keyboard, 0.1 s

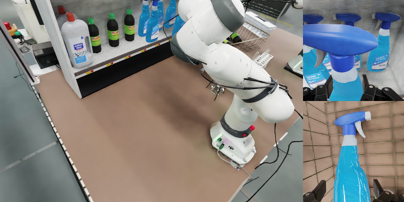R 575 686 1461, -22 97 -7, 89 23 39, 88. L 224 387 1081, -57 51 65, 76 0 66, 54. Camera 768, 6 75 66, 100 -9 0

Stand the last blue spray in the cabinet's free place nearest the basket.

R> a2 f1 w1 k1 l1 L> a4 f2 w6 x40
